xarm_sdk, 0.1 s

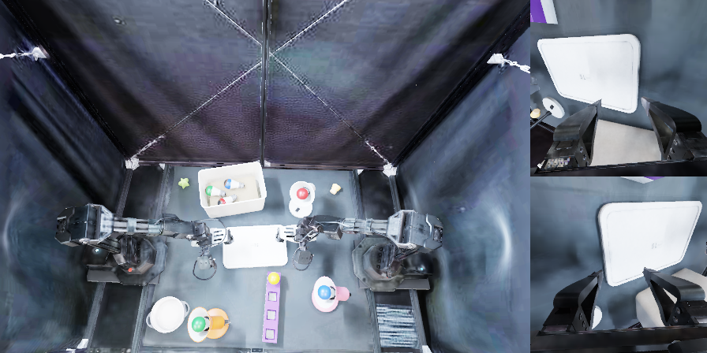R 78 -95 64, -3 41 -91, -6 91 41, 61. L 61 140 68, 3 -43 -90, -6 90 -43, 61. Camera -219 6 1230, 44 -1 -90, 2 -100 3
right.set_servo_cartesian([77.6, -95.2, 64.2, 155.7, 0.0, -175.9])
right.set_gripper_position(837)
left.set_servo_cartesian([60.8, 140.0, 67.7, -154.7, 0.0, -176.3])
left.set_gripper_position(829)

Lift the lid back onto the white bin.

right.set_servo_cartesian([74.9, -93.1, 48.2, 155.3, 0.3, -175.9])
right.set_gripper_position(850)
left.set_servo_cartesian([58.8, 140.6, 50.8, -154.7, 0.0, -175.9])
left.set_gripper_position(832)
